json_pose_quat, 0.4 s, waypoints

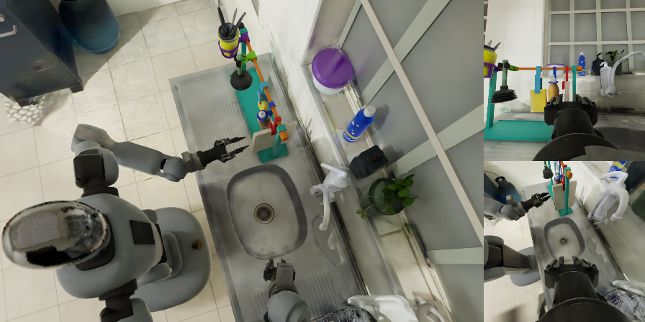R 454 -190 305, 14 40 -91, 94 -34 0, 27. L 488 263 196, 98 3 17, 3 -100 1, 35. Camera 347 -166 1444, 8 28 -96, 96 -29 0
{"right": {"position": [0.454, -0.190, 0.305], "rotation": [0.124, -0.799, -0.561, -0.177], "gripper": 0.027}, "left": {"position": [0.488, 0.263, 0.196], "rotation": [0.008, -0.643, -0.015, -0.766], "gripper": 0.035}}

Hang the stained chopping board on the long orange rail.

{"right": {"gripper": 0.028}, "left": {"position": [0.463, 0.263, 0.198], "rotation": [0.008, -0.641, -0.016, -0.767], "gripper": 0.036}}
